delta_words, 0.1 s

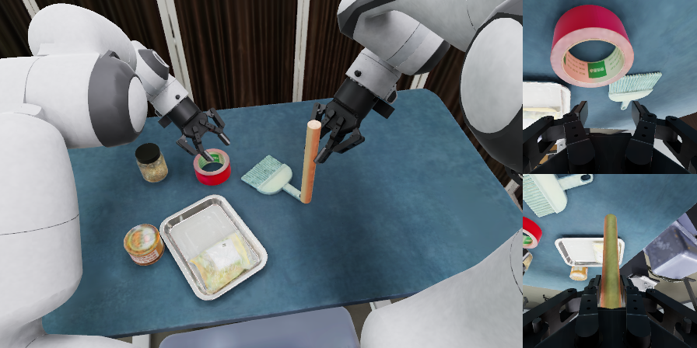R 101 537 514, -56 74 -38, 57 0 -82, 24. L -137 687 673, 62 71 -34, 61 -16 77, 56. Camera 790, -2 76 65, 100 3 0

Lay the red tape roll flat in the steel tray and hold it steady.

R right 0 tipaway 0 close 24 L left 4 up 3 away 42 tipnear 8 ccw 13 tipleft 4 close 1
